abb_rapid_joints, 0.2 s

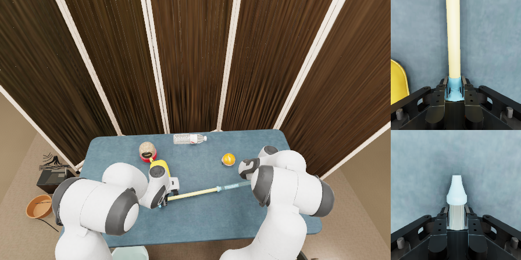R joints -23 25 3 -132 -4 156 18, 490 -422 22, -1 0 -100, -98 -18 1, 23. L joints -16 14 -3 -152 4 166 12, 390 111 24, 0 0 -100, -98 -18 0, 20. Camera -42 -45 1160, 63 -2 -77, -2 -100 0
T_ROB_R: MoveAbsJ [-23.2,24.6,3.4,-132.3,-3.7,156.4,17.7], vmax, fine, tool0;
T_ROB_R: g_MoveTo 22.9;
T_ROB_L: MoveAbsJ [-15.7,13.8,-3.1,-152.4,3.6,166.0,12.5], vmax, fine, tool0;
T_ROB_L: g_MoveTo 19.9;

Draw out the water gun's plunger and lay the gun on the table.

T_ROB_R: MoveAbsJ [-23.1,24.6,3.4,-132.3,-3.8,156.5,17.8], vmax, fine, tool0;
T_ROB_R: g_MoveTo 0.0;
T_ROB_L: MoveAbsJ [-15.8,14.2,-3.1,-152.3,3.6,166.4,12.3], vmax, fine, tool0;
T_ROB_L: g_MoveTo 0.0;
